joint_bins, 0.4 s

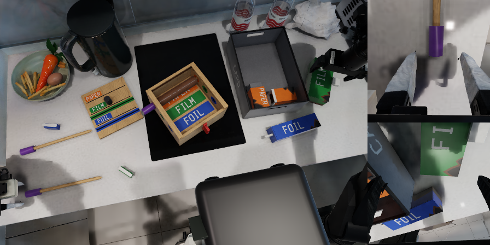R joints -23 118 -110 64 5 7, 384 -467 122, 4 -2 -100, -48 -88 -1, 96. L joints 42 120 -82 54 -26 136, 276 493 52, -1 -31 -95, -100 2 0, 43. Camera 162 40 743, 29 -7 -96, -24 -97 0

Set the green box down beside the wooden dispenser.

123 133 142 111 130 128 243 128 128 128 128 128 128 112
